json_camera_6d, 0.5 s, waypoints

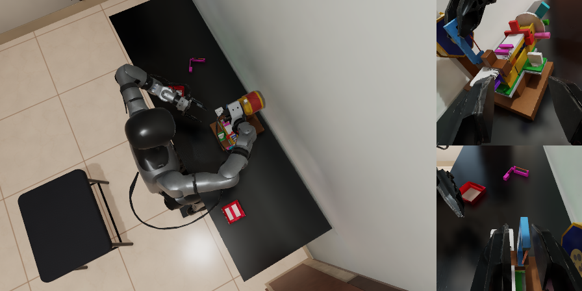R 38 -156 1158, -42 -65 63, 88 -45 13, 20. L -68 -131 1191, 87 49 12, -50 86 11, 49. Camera 1257, 0 -28 -96
{"right": {"position": [0.038, -0.156, 1.158], "rotation": [-0.202, -0.616, -0.762, 0.883, -0.450, 0.130], "gripper": 0.020}, "left": {"position": [-0.068, -0.131, 1.191], "rotation": [0.046, 0.151, -0.987, -0.500, 0.860, 0.108], "gripper": 0.049}}

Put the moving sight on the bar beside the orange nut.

{"right": {"position": [0.040, -0.155, 1.153], "rotation": [-0.205, -0.612, -0.764, 0.882, -0.453, 0.126], "gripper": 0.060}, "left": {"position": [-0.069, -0.134, 1.193], "rotation": [0.052, 0.172, -0.984, -0.507, 0.853, 0.122], "gripper": 0.028}}
